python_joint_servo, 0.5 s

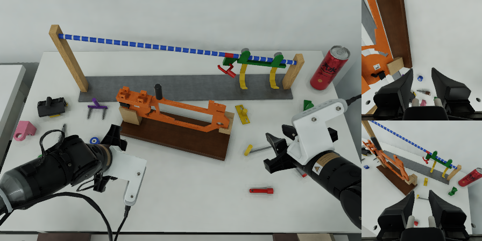R joints 21 49 -31 -2 23 -6, 249 -201 204, 76 26 -60, 41 -91 12, 31. L joints -40 76 -40 16 39 55, 242 155 104, 41 -7 -91, -87 27 -41, 41. Camera -4 -7 705, 50 2 -87, 1 -100 -1
right.servo_j([0.362, 0.850, -0.533, -0.031, 0.403, -0.104])
right.gripper.move(0.031)
left.servo_j([-0.696, 1.322, -0.706, 0.278, 0.684, 0.960])
left.gripper.move(0.041)

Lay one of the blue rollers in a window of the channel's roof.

right.gripper.move(0.030)
left.servo_j([-0.742, 1.426, -0.724, 0.458, 0.934, 1.293])
